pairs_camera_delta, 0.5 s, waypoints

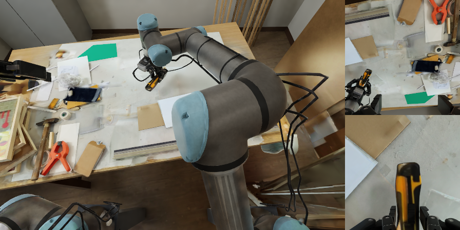R -84 -192 880, 2 46 89, -83 -48 27, 41. L -354 -95 426, 3 -4 100, -100 0 3, 87. Camera 755, -2 -46 -89

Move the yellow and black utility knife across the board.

R: position x=-57 y=+21 z=-4 rotation rx=+0.4 ry=+6.6 rz=+13.0 grip=-40 | L: grip=+1
